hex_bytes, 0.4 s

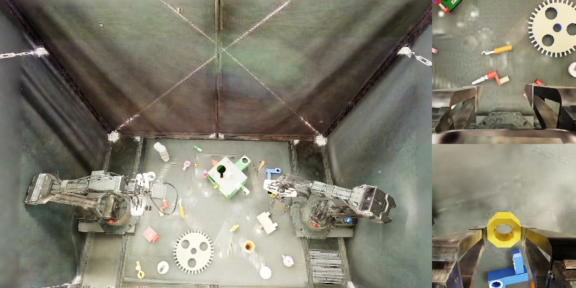R 293 1186 321, -7 100 2, -97 -8 24, 36. L -249 977 233, 29 96 0, -1 0 -100, 51. Camera 1250, 1 90 44, 100 -1 0

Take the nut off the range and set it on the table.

7FC7A887E841812823FFF80080080080080080021D
